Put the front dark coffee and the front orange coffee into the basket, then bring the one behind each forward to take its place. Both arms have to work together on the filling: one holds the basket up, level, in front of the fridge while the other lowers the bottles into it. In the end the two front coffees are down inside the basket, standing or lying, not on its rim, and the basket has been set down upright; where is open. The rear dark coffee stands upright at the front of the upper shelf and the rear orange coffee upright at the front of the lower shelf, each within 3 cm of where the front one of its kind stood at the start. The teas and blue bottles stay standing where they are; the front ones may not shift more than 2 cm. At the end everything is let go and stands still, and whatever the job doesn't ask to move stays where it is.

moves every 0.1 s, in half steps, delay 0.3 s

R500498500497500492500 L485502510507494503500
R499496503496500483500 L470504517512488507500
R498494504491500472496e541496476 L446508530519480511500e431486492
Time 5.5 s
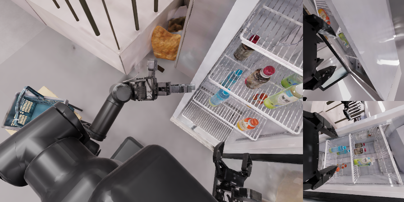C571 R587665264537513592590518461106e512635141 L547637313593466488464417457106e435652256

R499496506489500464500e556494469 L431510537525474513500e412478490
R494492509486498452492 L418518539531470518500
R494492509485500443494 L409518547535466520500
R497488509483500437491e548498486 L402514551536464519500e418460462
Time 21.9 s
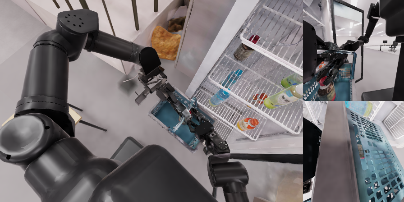C571 R544692305459545580411500455036e572640172 L538659287565518427488598514015e440594330

R501500502498500501517
R501500502500500500514
R502500499500500500506
hold
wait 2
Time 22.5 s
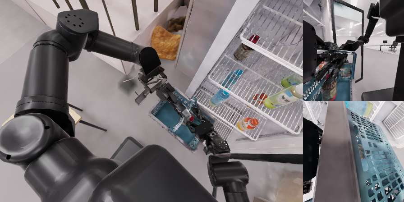C571 R544692305460545579411500455051e572640173 L538659287565518427488598514015e440594330

hold
R509482485503500501500
R519464471504500502500
R529448457507500503500
R534436449510500505500
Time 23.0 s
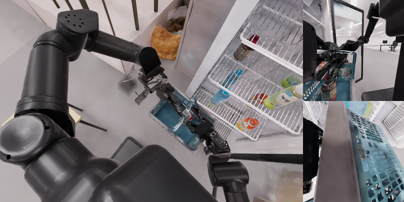C571 R545691304459544580411500455051e574639170 L538659287565518427488598514015e440594330

R544438447509506503500
R553442449508510502500
R568462461504524502500
R585482473500538500500
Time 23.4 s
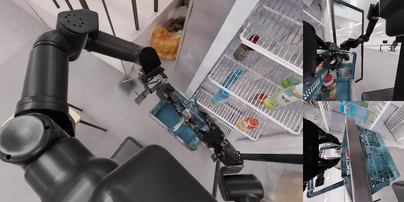C571 R553679294460539583410499456051e577633160 L538659287565518427488598514015e440594330

R588496478497544499500
R592502481497548499500
R601514480496548500500
R607526478496548500500
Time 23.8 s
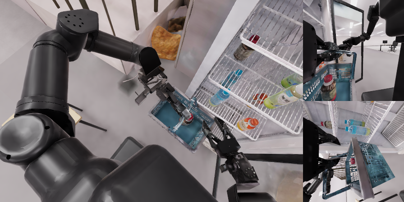C571 R570673288481537591402500480051e578627149 L538659287565518427488598514015e440594330

R613540476496546500500
R611552476494542502500
R615558475496542500500
R611560476496540500500
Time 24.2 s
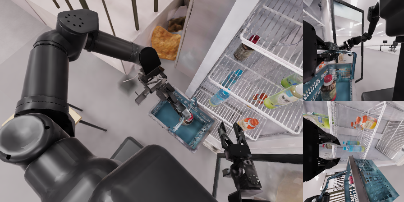C571 R592678284514540591401499515051e574628146 L538659287565518427488598514015e440594330

R607556478496536500500
R602550481498534501500
R577536486498526501500
R550526489497518499500e501510521
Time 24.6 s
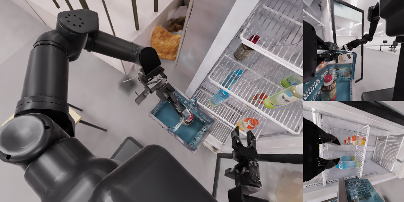C571 R615690280538543582409500542051e569634150 L538659287565518427488598514015e440594330

R528510496499508498500
R507506500
hold
hold
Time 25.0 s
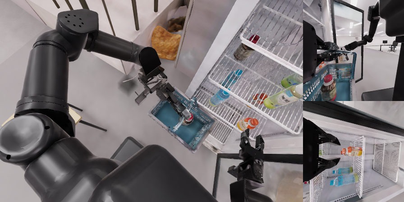C571 R627695277549544575416500555051e568637154 L538659287565518427488598514015e440594330

hold
R509506518
R521514536
R531516551
R534520556
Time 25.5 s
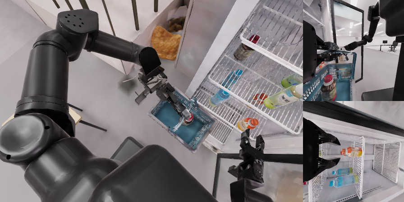C571 R627696278549544575416500554051e568638157 L538659287565518427488598514015e440594330

R532516553
R529514545
R527512538
R522512534
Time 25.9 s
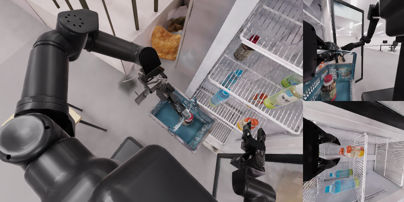C571 R634700289549544576416500554051e570640168 L538659287565518427488598514015e440594330

R512506518
R502502506
hold
hold
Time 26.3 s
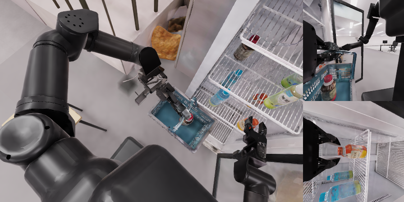C571 R638702295549544575416500554051e571641176 L538659287565518427488598514015e440594330

R499506498
R501512497
R499510498500500500460
R498504501500500500460
R498500501500500500460
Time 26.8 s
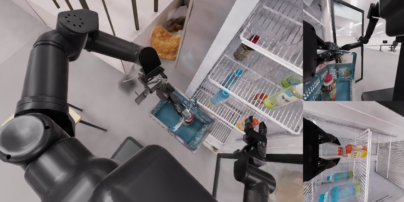C571 R638702295549544575416500554051e571642177 L538659287565518427488598514015e440594330

R498502501500500500465
R498500501500500500465
R498500501500500500465
R495478496
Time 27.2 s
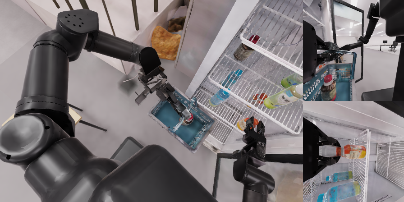C571 R638703295549544575416500555036e571641176 L538659287565518427488598514015e440594330

R492456491
R480438465505496497490
R465436442509492496490
R448440424511488495490
R438434419513484491490
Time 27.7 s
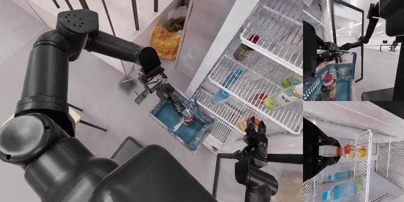C571 R636695292548542577415500553036e572639169 L538659287565518427488598514015e440594330

R425428429513480494490
R417426442511476495490
R410416468511470495490
R404420481511466498490e525424443
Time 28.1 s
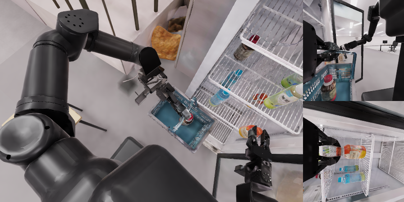C571 R624682277541534585410499544036e571631149 L538659287565518427488598514015e440594330

R402416492511466498490e530426459
R401420495508464497490
R393428500509462499490
R390436502509462499490
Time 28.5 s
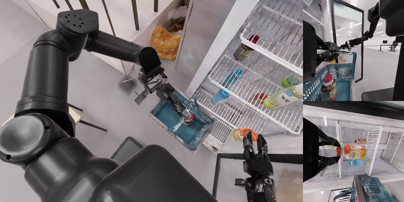C571 R605665272521525594402499522036e574617136 L538659287565518427488598514015e440594330

R380456506506460498490
R378468510504458500490
R374486512501458502490
R376494514502458499490
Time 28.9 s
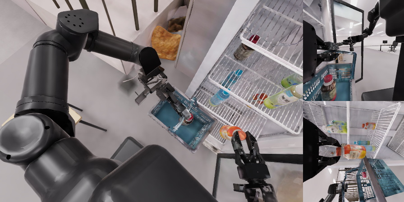C571 R582652273494520598400500493036e579608133 L538659287565518427488598514015e440594330

R386510519499464498490
R397524524493468497490
R429554530484480494490
R462580534479492490490
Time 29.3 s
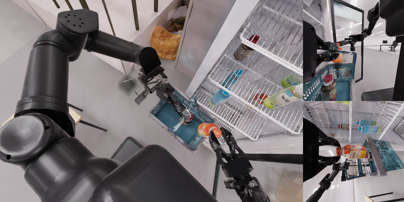C571 R557653275465521591407500465036e580611137 L538659287565518427488598514015e440594330

R479594533476496489490
R485596531475498487490
R490580525482500490490
R493562519487500494490
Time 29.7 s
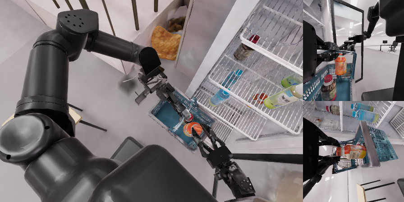C571 R546669281459537583410500456036e578623145 L538659287565518427488598514015e440594330

R499560510491500497490
R500554507493500497490
R500550504493500497490
R500544504
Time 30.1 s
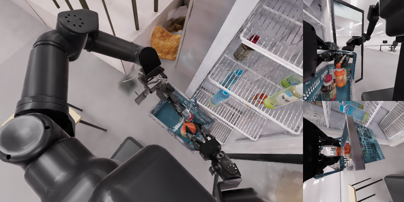C571 R545684285461548578410500455036e576631153 L538659287565518427488598514015e440594330

R501524502
R500508500
hold
hold
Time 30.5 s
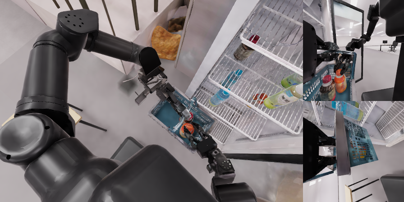C571 R545693285461551577410500455036e575633156 L538659287565518427488598514015e440594330

R501498502499500498517
R501498502499500498517
R498496501500500500514
R500500500500500500506
hold
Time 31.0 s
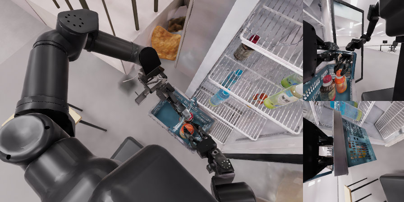C571 R545693286462552577410500455046e575633156 L538659287565518427488598514015e440594330

hold
hold
hold
R506480487504500502500
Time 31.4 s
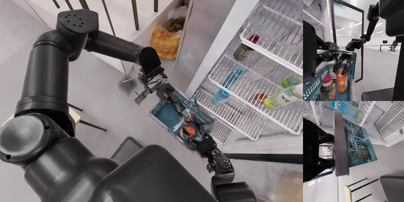C571 R545693286462551577411500455051e575633156 L538659287565518427488598514015e440594330

R514460474510500505500
R524442460513502506500
R526434452514502507500
R535424463517506508500
R542424473516514506500
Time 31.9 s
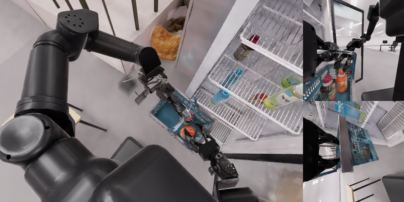C571 R547685281460545580410499456051e577628150 L538659287565518427488598514015e440594330

R551424498514526503500
R555428519511536502500
R553426537511540502500 L483500506500490500490
R549428547508540502500 L466500510500482500490
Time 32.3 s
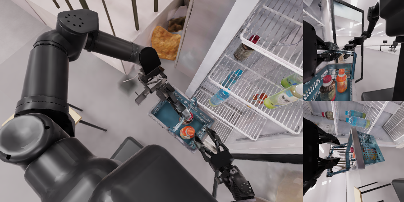C571 R557670277469534589406500467051e579619141 L538659287565518427488598514015e438594330

R537428561508540502500 L440502518498470501490
R532426572509538499500 L427502519498462501490
R520430578509536499500 L413504521498458501490
R516434583509536499500 L410502520498456501490
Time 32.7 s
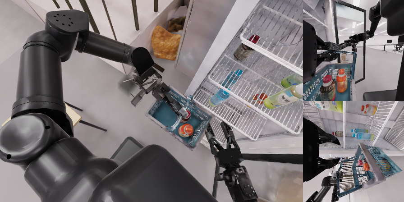C571 R568656286498529596400500498051e576623144 L533658289574518435488598513015e426592327

R511436586507536500500 L409504518497454502490
R513436587506536498500 L409504518497454502490
R520444590506530498500 L411504517498456501490
R527456590504526500500 L412504519498456501490
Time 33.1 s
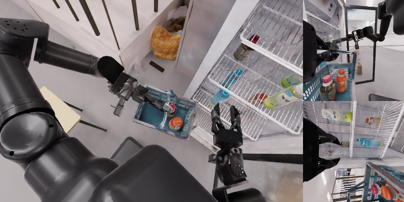C571 R573644302526525593404501527051e569638162 L516659295591518463484598508015e401588316

R537470586504522500500 L408504519497456502490
R538478585503516501500e508490600 L403504520497454502490
R545490580500512500500e527476585 L402506521498454504490e452466419
R549492580501508497500 L399506520497456502490e459470419
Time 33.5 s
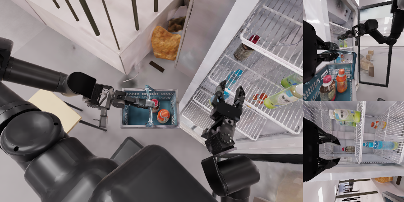C571 R579634320545521587411500546051e563646188 L498658301598517495483598502015e385580300

R551500579 L397502529500454500490
R551502579500504500500 L395502533500454500490
R555500577e532458565 L389502531498454501490
R553500575498506501500e537450564 L386504531497454502490
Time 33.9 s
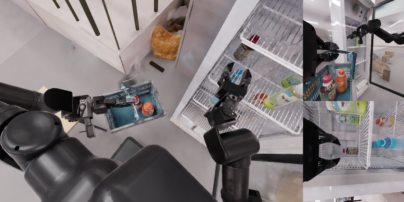C571 R588633337550521584414500551051e566641205 L477659308594518528483598496015e377573285

R549500557498506497500 L384506535498454501490
R531500544 L382504536499456503490e487486425
R517504522 L380502540499456503490e489488421
R507500507e522482505 L379500541500454500490
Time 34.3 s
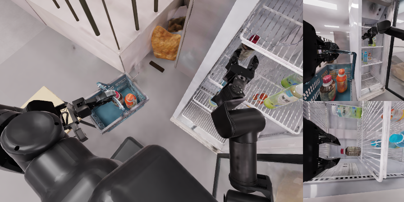C571 R597632350553521582416499554051e570635215 L457658315582518554485598490015e373569273

Re528482499 L382500538500454500490
R506500498 L381500534500454500490
L380500525501456502490
L379502516501456502490
